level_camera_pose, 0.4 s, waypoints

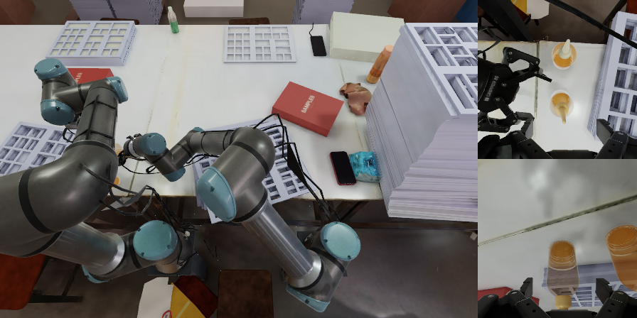R -495 882 558, -69 65 32, -42 0 -91, 87. L -541 786 578, 0 100 0, -100 0 1, 87. Camera 984, -1 86 51, 100 1 0
R376720390431565532458500409087 L365697394500600500400500501087

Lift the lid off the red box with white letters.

R376717389431565532458500409088 L365696395500600500400500501088
